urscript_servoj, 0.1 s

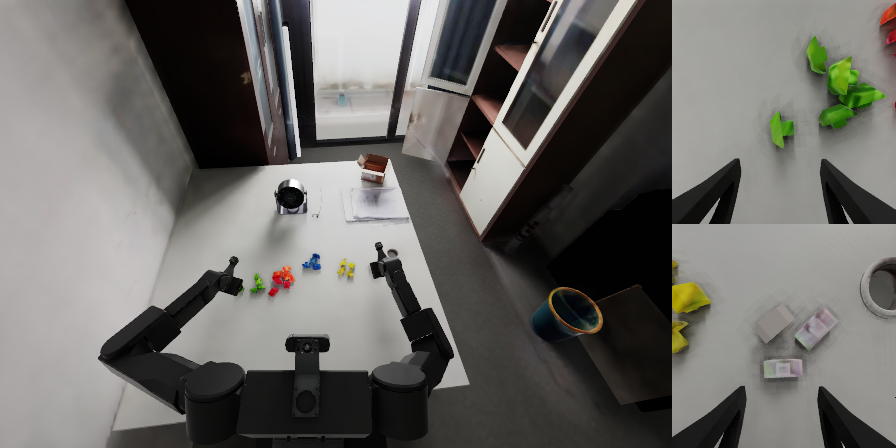R joints -33 29 28 -83 -38 -5 76, 537 -255 69, 42 11 -90, 26 -97 0, 50. L joints 45 -61 -62 94 71 12 -59, 457 351 75, 33 -11 -94, -32 -95 0, 56. Camera -98 -53 1158, 63 -1 -77, -1 -100 1
servoj([-0.5839, 0.5052, 0.4875, -1.4454, -0.6588, -0.0927, 1.3248]) # right
rq_move(127) # right
servoj([0.7893, -1.0609, -1.0905, 1.6347, 1.2364, 0.2041, -1.0211]) # left
rq_move(111) # left

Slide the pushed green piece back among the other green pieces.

servoj([-0.5794, 0.5086, 0.4832, -1.4501, -0.6622, -0.0937, 1.3167]) # right
rq_move(124) # right
servoj([0.7829, -1.0513, -1.0925, 1.6347, 1.2358, 0.2426, -1.0146]) # left
rq_move(131) # left
